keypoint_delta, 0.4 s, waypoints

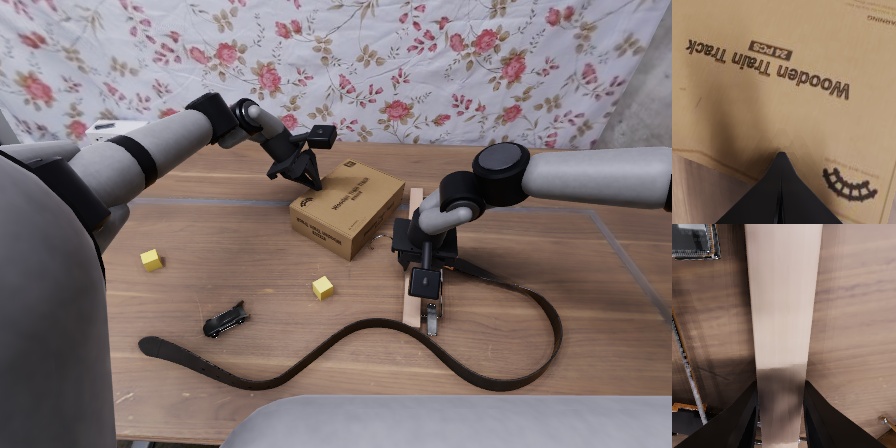R 151 484 371, 1 100 9, -98 -1 18, 28. L -33 422 523, 58 81 -8, -29 12 -95, 0. Base. Camera 503, 1 71 70, 100 -2 0

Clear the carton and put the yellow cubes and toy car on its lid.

R574427519474500502529501493
